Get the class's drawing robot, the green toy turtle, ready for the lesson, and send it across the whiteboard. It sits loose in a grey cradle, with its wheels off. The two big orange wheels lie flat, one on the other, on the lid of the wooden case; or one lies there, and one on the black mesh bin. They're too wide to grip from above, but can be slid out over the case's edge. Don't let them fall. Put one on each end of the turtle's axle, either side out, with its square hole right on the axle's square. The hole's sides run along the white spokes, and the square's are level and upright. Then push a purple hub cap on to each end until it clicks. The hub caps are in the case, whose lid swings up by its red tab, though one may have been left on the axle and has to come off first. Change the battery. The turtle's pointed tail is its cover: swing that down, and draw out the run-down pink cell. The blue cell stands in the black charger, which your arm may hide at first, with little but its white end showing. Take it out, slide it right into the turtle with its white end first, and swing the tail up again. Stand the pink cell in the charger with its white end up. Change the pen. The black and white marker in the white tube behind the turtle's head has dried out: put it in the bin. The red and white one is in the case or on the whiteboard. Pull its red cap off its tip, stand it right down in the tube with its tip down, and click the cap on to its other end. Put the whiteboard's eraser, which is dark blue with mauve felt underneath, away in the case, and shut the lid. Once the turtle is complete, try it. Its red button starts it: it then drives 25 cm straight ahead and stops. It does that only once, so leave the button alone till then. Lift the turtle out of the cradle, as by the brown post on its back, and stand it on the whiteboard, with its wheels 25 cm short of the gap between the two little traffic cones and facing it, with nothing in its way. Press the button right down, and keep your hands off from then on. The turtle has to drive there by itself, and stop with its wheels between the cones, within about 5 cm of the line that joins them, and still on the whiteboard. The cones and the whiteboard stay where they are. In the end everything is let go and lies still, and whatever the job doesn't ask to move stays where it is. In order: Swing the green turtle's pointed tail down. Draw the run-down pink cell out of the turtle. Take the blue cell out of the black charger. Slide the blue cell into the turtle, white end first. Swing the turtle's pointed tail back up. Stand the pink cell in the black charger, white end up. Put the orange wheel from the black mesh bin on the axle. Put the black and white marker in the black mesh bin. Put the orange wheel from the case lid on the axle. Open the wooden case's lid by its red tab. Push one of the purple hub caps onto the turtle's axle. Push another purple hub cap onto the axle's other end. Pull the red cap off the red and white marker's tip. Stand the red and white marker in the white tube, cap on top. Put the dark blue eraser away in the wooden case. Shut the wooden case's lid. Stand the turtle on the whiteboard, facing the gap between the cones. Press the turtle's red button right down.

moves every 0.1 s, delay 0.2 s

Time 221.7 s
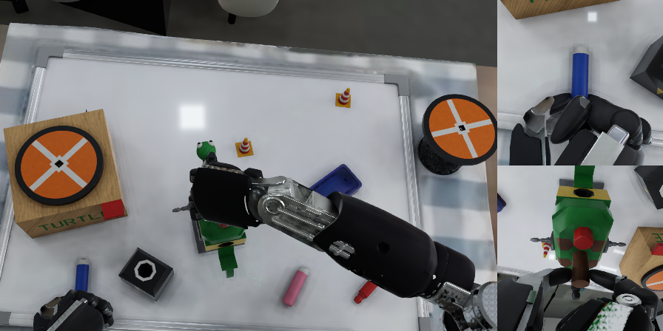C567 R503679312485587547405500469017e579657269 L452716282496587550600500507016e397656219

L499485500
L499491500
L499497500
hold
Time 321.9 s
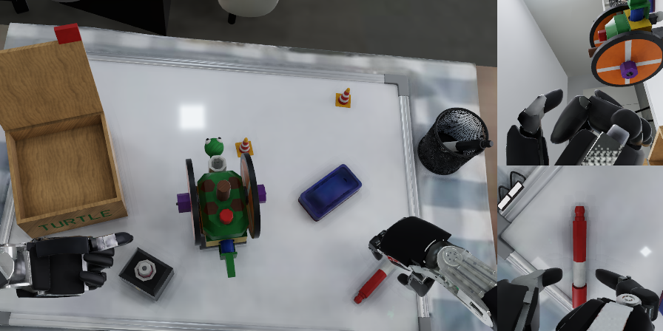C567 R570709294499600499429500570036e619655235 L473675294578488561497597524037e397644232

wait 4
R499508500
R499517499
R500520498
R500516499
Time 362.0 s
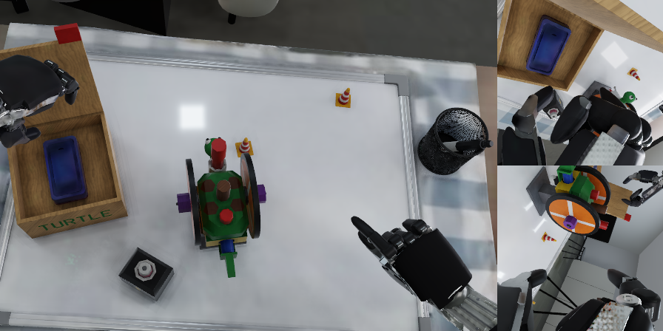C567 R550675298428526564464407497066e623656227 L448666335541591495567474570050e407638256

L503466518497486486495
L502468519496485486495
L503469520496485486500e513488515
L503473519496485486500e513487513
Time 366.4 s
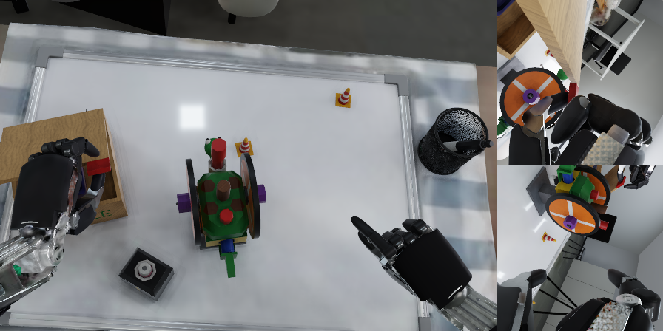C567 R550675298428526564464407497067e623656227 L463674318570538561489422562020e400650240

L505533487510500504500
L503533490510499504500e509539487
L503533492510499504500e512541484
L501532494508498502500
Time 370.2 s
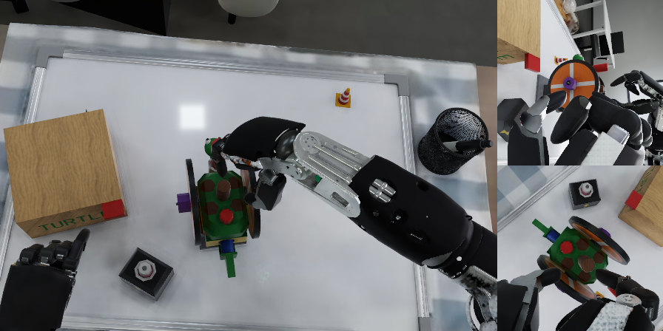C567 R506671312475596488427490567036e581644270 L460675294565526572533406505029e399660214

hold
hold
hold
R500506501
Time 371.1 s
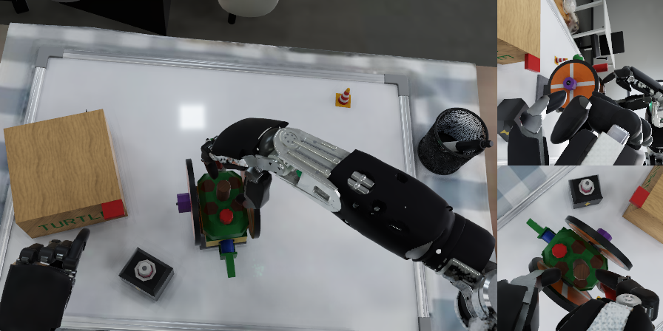C567 R505675313478597486426493567036e577642271 L460675294564526572532406505030e400663212

R501499501501501500466
R500499501500501500466
R500499500500500500488
R500499500500500500487
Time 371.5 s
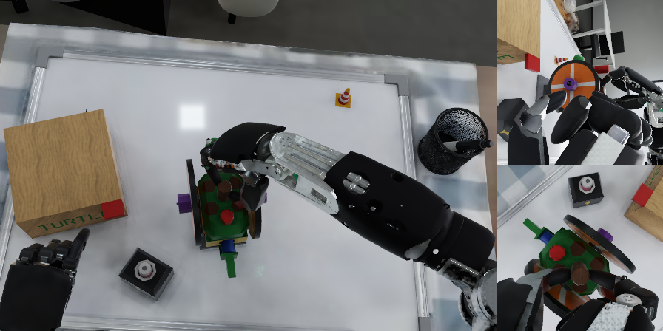C567 R504678313478597486426493567017e576640271 L460675294564526572532406505030e400663212

R500499500500500500487
R500493500
R500487500
R500477501
R499472501e499476497
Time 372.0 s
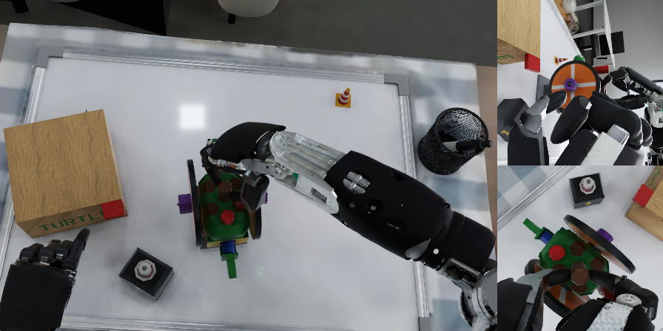C567 R505677313479597486426494567017e576639271 L460675294564526572532406505030e400663212

R499471502e498474497
R501473502
R501485501
R500494501
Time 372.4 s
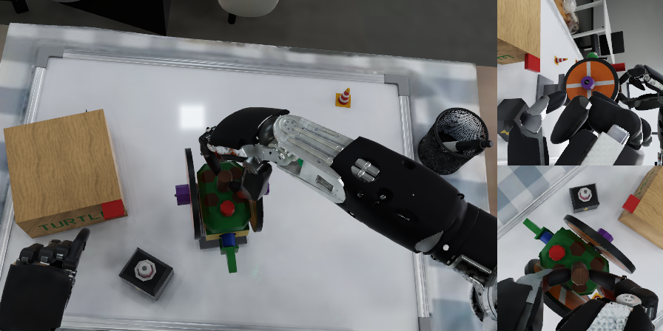C567 R504668313479597486426494567017e575632270 L460675294564526572532406505030e400663212

R500498501
R500498501
R500498501
hold
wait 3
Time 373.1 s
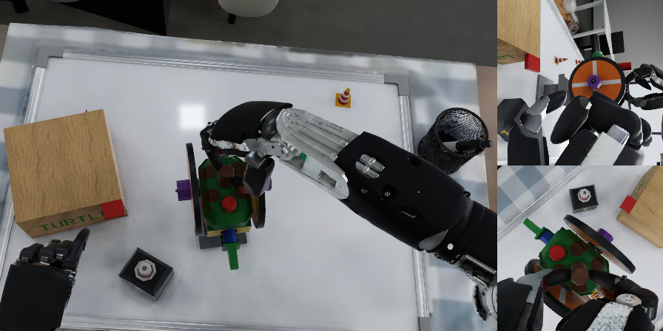C567 R504664313479597486426494567017e575630270 L460675294564526572532406505030e400663212

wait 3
R514499499500498500490
R528498499500497500490
R537499499500497500490
R537501498500495500490e527489488
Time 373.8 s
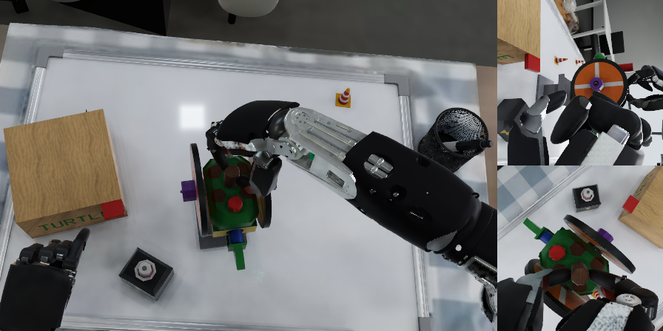C567 R508663313479597486425493566017e578630269 L460675294564526572532406505030e400663212

R537502498500496500490e525488487
R536502498501496499490
R534504497500495499490
R534507498500496499490
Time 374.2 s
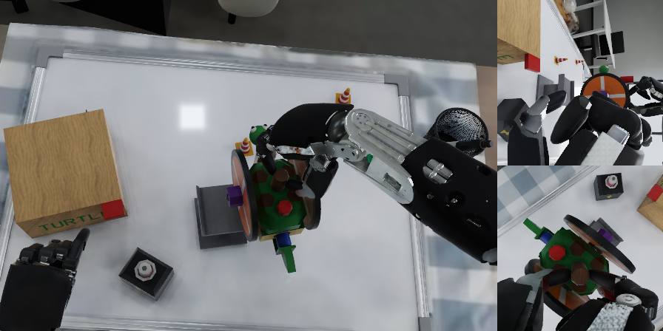C567 R524663312479597485421493560017e589627264 L460675294564526572532406505030e400663212

R534508498500496500490
R533509497500495500490e517494487
R533511497499495499490e515493487
R533510497500495499490
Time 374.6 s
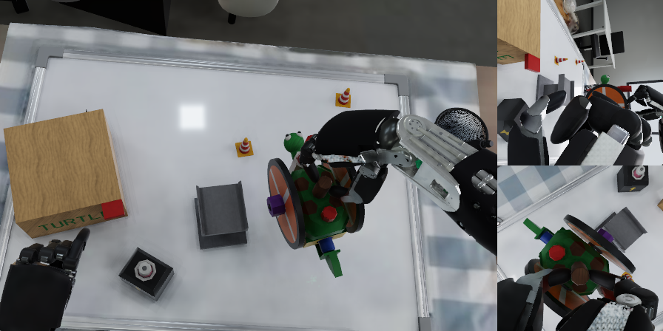C567 R538665310480597483416492554017e598627258 L460675294564526572532406505030e400663212

R532513496500495500490
R532516495499495500490
R530518496499495499490
R529519496500495499490
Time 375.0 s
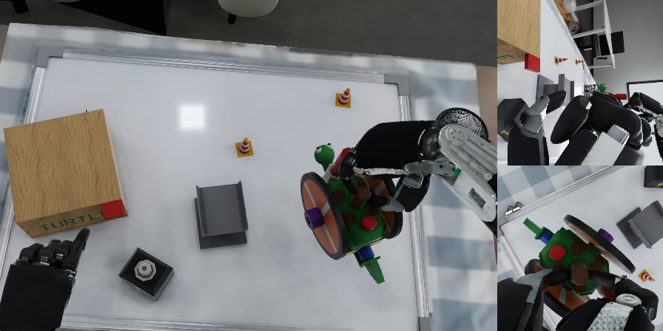C567 R550669309482597482413493548017e603626254 L460675294564526572532406505030e400663212

R528522496500495500490
R527524495499495500490
R522523495499496499490
R518520496500496499490
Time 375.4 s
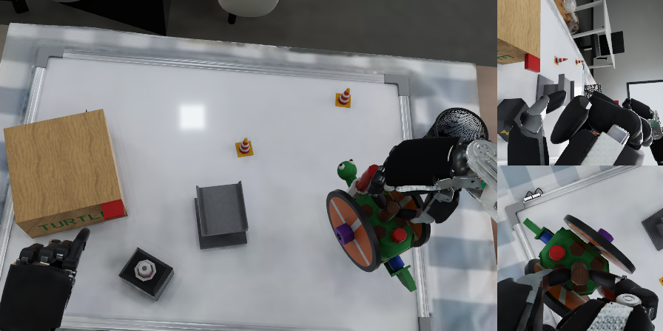C567 R563678306484597480408493539017e609629250 L460675294564526572532406505030e400663212

R509512498
R503505499
R501502500
hold
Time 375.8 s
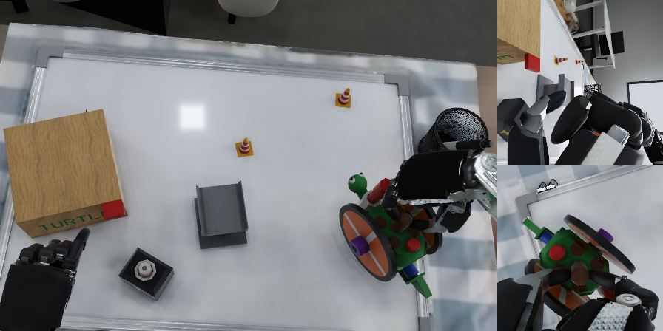C567 R568683305485597479406493535017e610632248 L460675294564526572532406505030e400663212

hold
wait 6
R500504499
R499508499
R499509499
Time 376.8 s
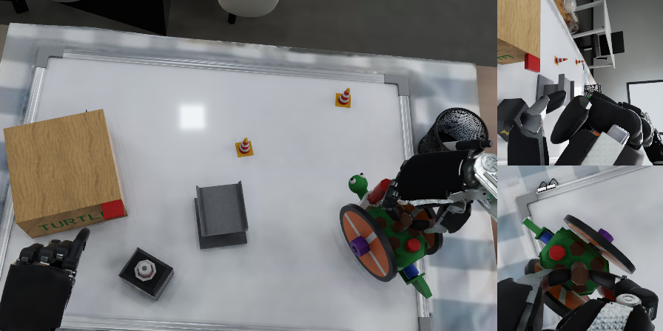C567 R569684305486597479406493535017e610632248 L460675294564526572532406505030e400663212

R499507499499500499490
R500506499
R500505500
R500503500
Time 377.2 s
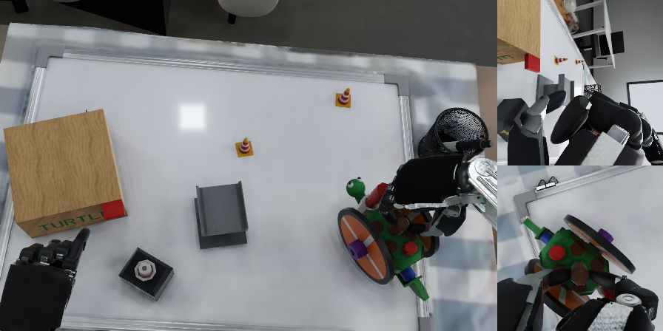C567 R568687304486597479406494535017e610633249 L460675294564526572532406505030e400663212

hold
R500500500500501500520
R500500500500501500520
R500500500500500500513
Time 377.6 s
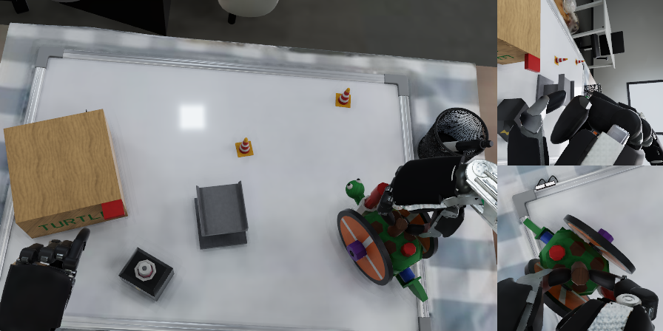C567 R568688304486597479407495535017e610633249 L460675294564526572532406505030e400663212

hold
hold
hold
hold
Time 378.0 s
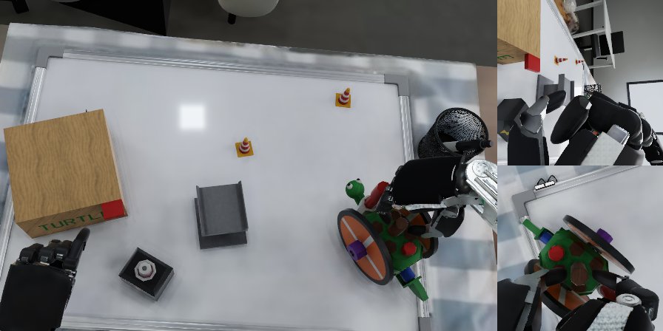C567 R568688304486597479407494535027e610633249 L460675294564526572532406505030e400663212

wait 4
R501487500501500500500
R502474501502499501500
R503476496508497504482
R503486490512495506482
R504501487513495507481
R504512487513495507489
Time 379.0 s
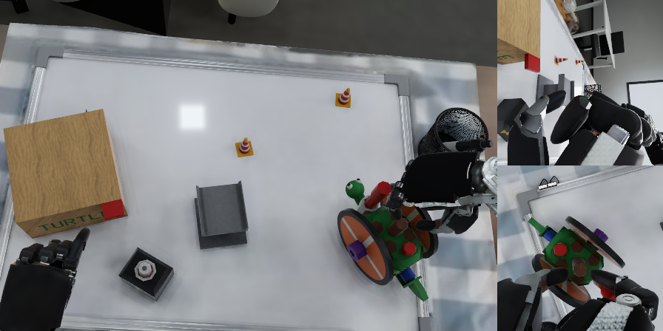C567 R569681303484598486406489531018e613631245 L460675294564526572532406505030e400663212

R504518489511496505500
R503521491509496504500
R501513494504498503500
R500503497
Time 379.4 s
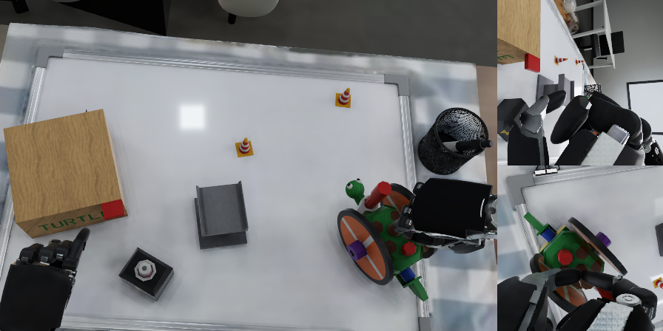C567 R571686299476597504405476521000e618632238 L460675294564526572532406505030e400663212

hold
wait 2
R500506499
R500512499
R500514499
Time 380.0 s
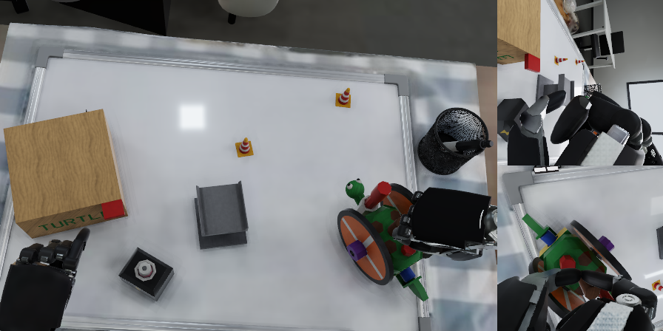C567 R571688298475597506405474520000e618633237 L460675294564526572532406505030e400663212

R501512500
R501511500
R500511500
R500493500
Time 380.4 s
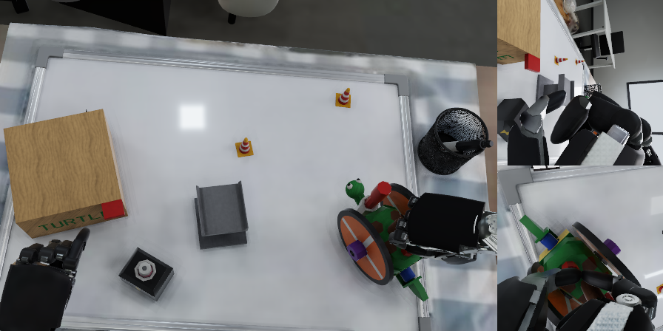C567 R571692298474596506406474520000e618634237 L460675294564526572532406505030e400663212

R501476499
R510460500500500500514
R519455499500500500511
R529464498501500500526
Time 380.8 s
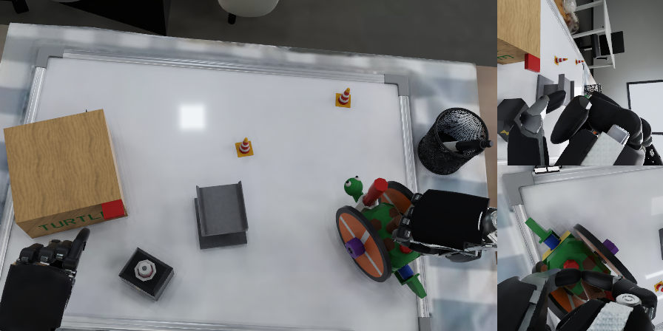C567 R572687298475597505405474520001e619633236 L460675294564526572532406505030e400663212

R536474497501500500522
R531482498501501500521
R522486500501501500514
R511493500500500500507
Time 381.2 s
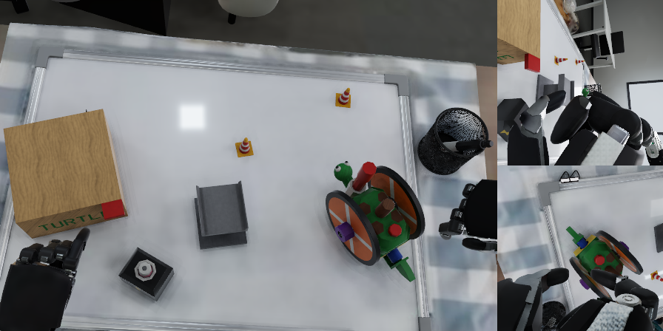C567 R584673296475597504405474519027e621628228 L460675294564526572532406505030e400663212

R504497501
hold
hold
hold
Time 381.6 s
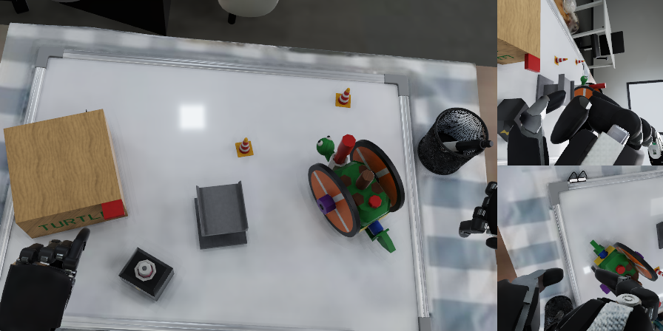C567 R588671295474597505405474520034e622628226 L460675294564526572532406505030e400663212

hold
hold
hold
hold
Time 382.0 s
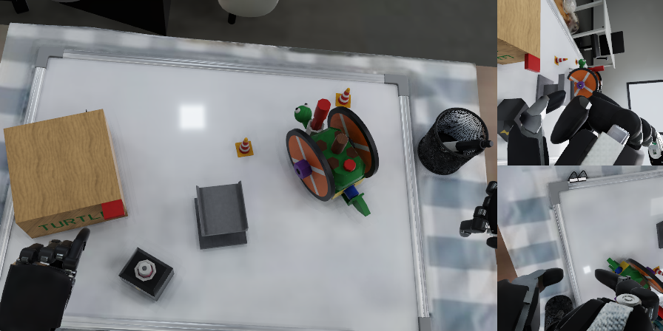C567 R588671295474597505405474520034e622628226 L460675294564526572532406505030e400663212

hold
hold
hold
hold
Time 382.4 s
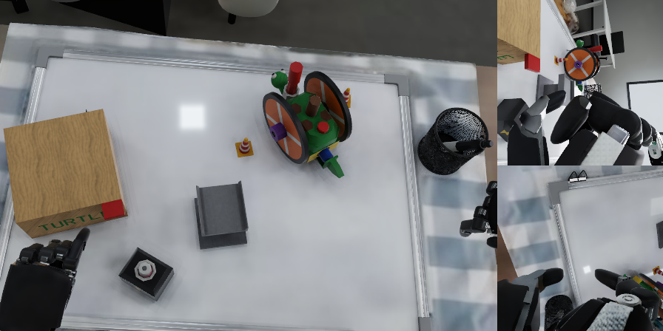C567 R588671296474597505405474520034e622628226 L460675294564526572532406505030e400663212

hold
hold
hold
hold
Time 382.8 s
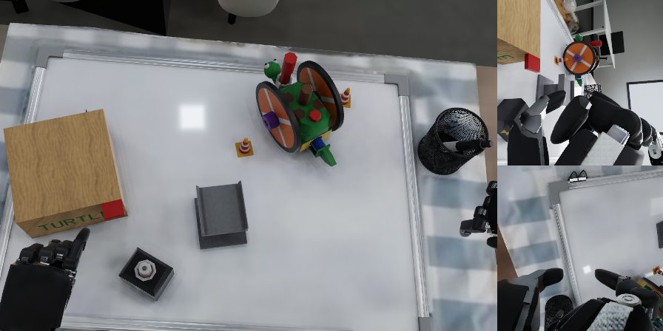C567 R588671296474597505405474520034e622628226 L460675294564526572532406505030e400663212

hold
hold
hold
hold
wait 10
done
